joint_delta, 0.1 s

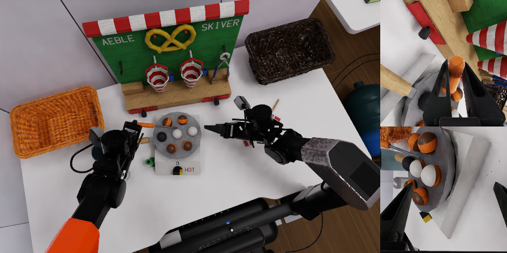R joints 21 101 -36 -34 31 46, 332 -115 83, 53 72 -45, 10 -58 -81, 86. L joints -28 102 -67 -2 7 -75, 407 121 140, 76 -30 -58, 39 -52 76, 13. Camera 158 28 845, 26 -9 -96, -33 -95 0

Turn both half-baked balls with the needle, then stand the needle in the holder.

R500500500500500500501 L497494500509501500487
